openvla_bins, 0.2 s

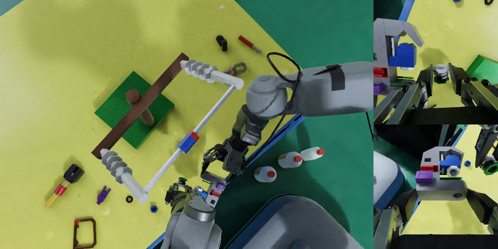R 79 157 818, -38 72 58, -91 -40 -10, 74. L -16 176 799, -8 -12 99, -97 -23 -11, 25. Camera 957, 0 -19 -98

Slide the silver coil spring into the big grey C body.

128 128 128 128 128 128 82 134 123 128 129 129 143 0
